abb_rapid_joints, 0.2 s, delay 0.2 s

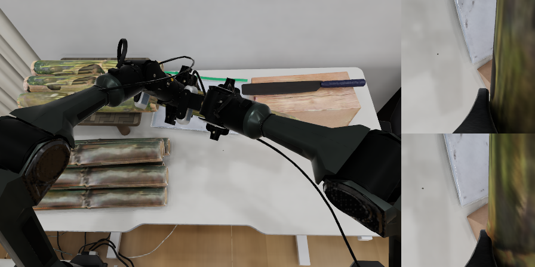R joints 48 120 -91 -35 49 -7, 396 -9 247, 52 -7 -85, 81 -27 52, 62. L joints -25 112 -81 -15 35 -81, 428 76 239, 33 -36 -87, 85 -30 44, 64. Camera 0 1 855, 47 7 -88, 3 -100 -6
T_ROB_R: MoveAbsJ [47.7,120.0,-90.7,-35.1,49.3,-6.5], vmax, fine, tool0;
T_ROB_R: g_MoveTo 62.3;
T_ROB_L: MoveAbsJ [-25.3,112.4,-81.5,-15.2,35.4,-80.7], vmax, fine, tool0;
T_ROB_L: g_MoveTo 64.2;

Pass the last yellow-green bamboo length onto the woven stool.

T_ROB_R: MoveAbsJ [47.5,119.9,-90.6,-35.1,49.3,-6.1], vmax, fine, tool0;
T_ROB_R: g_MoveTo 49.6;
T_ROB_L: MoveAbsJ [-25.3,112.3,-82.0,-15.8,36.2,-80.6], vmax, fine, tool0;
T_ROB_L: g_MoveTo 44.6;
